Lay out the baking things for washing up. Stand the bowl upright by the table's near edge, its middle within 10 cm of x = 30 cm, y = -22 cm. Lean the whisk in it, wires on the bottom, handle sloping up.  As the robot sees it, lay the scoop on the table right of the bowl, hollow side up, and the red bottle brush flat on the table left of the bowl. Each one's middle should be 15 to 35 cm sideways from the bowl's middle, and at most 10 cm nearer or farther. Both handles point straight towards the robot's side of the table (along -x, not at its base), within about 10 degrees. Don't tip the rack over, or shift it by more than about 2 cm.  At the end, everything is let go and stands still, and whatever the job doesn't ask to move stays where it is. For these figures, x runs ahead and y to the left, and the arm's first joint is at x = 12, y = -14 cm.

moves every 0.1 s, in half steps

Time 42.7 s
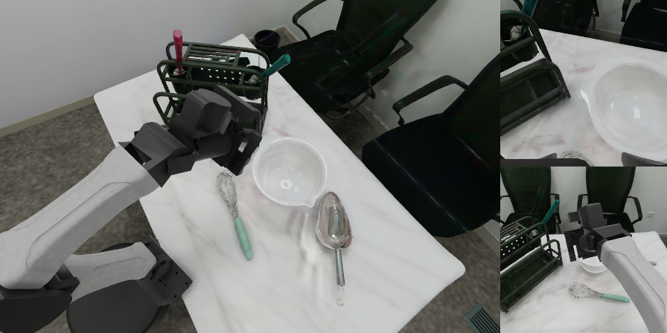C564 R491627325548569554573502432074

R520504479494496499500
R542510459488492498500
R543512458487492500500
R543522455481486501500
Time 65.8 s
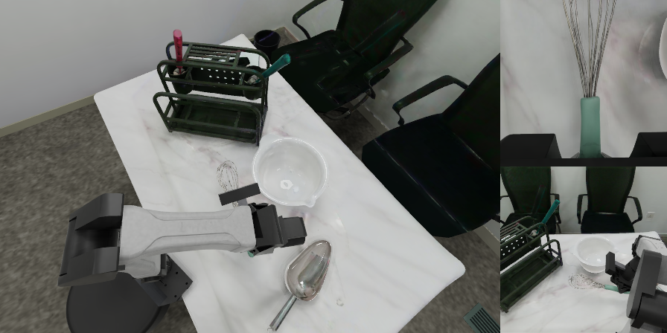C564 R498664278482591538595505532021

R529446509503500486490
R517466507502498488490
R513470505501498489490
R513472505501498489490
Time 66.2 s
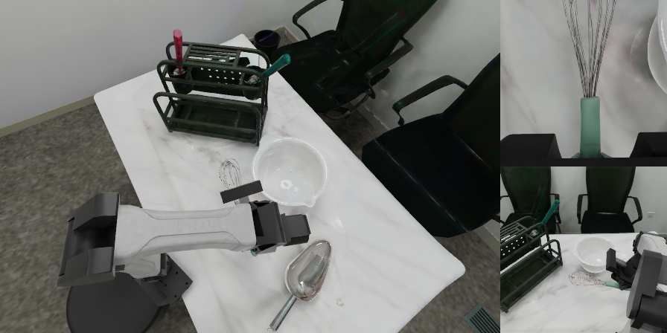C564 R499662278484591538595504532021

R513472505501498489490
R512474504502500492490
R510480503501500494490
R505492503
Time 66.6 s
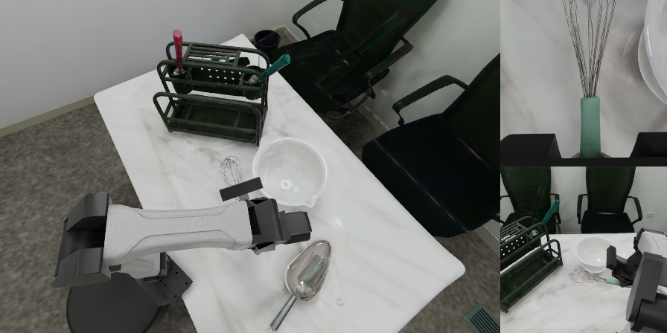C564 R501658279487591539595500532021

R502498501
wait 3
R500466496498500492490
R501430494495498484490
R515400494493498471490
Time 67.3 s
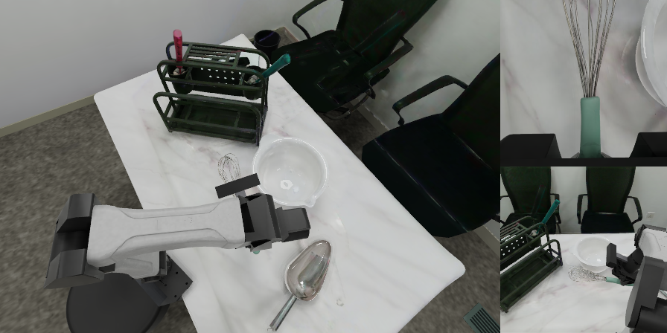C564 R500651279490592538594496533021

R529388493489500465490
R543396492484504466490
R555404491480508469490
R573420496475514471490
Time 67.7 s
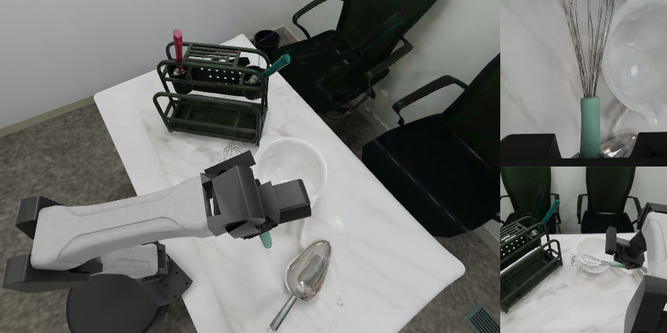C564 R507631280511593534592478533021

R586434496471518473490
R591468499466520479490
R590492497462520482490
R570506492468518487490
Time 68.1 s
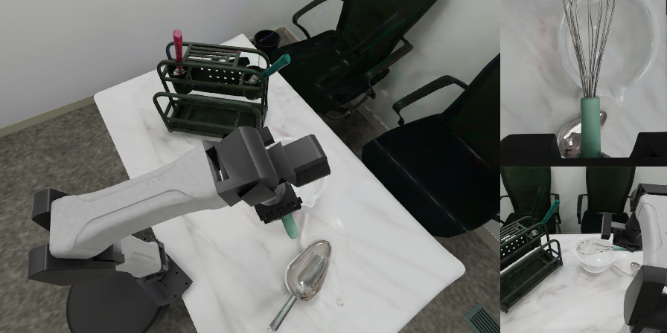C564 R520622282525594521590469531021

R571514495466516484490
R576522498462516482490
R576538507456512481490
R566554504452512483490
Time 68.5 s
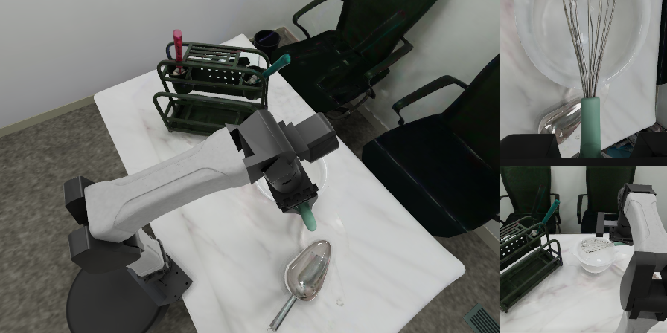C564 R531624286536593505587464533021

R548564499451510485490
R532572492454508489490
R516568483461508497490
R507566483471506503490
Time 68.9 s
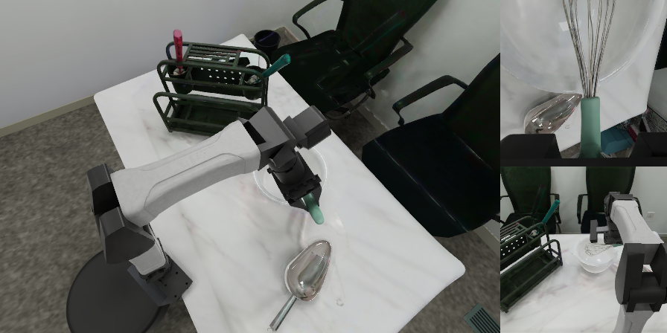C564 R536629288544589490585462538021

R506560485480506503490
R501562489485504506490
R499560493487504507490
R498558495487502507490
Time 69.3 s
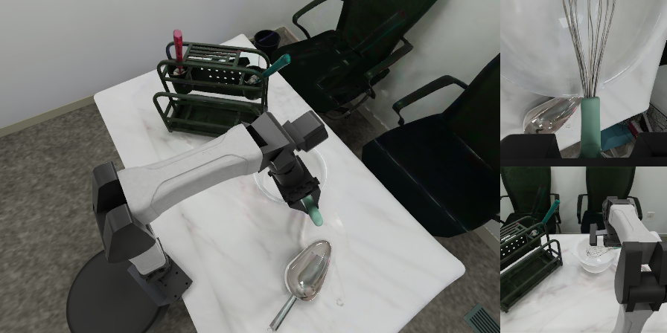C564 R536632287545588487585462538021

R498558495489502508490
R499560493489502508490
R499556493489502508490
R498554492489502508490
